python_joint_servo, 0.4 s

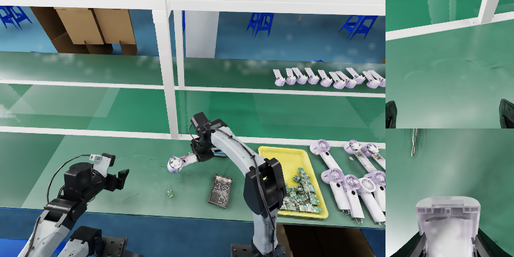R joints 32 115 102 -64 -9 94, 357 -60 116, 9 24 -97, -87 -46 -20, 40. L joints -7 36 30 -28 5 3, 253 265 165, 81 -18 -57, -22 -98 0, 91. Camera -57 -54 832, 63 2 -78, 5 -100 1
right.servo_j([0.555, 2.016, 1.774, -1.121, -0.156, 1.634])
right.gripper.move(0.040)
left.servo_j([-0.121, 0.630, 0.522, -0.493, 0.083, 0.052])
left.gripper.move(0.091)

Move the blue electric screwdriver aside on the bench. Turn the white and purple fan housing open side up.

right.servo_j([0.596, 2.210, 1.950, -1.314, -0.001, 1.815])
right.gripper.move(0.009)
left.servo_j([-0.129, 0.620, 0.511, -0.511, 0.107, 0.079])
left.gripper.move(0.092)
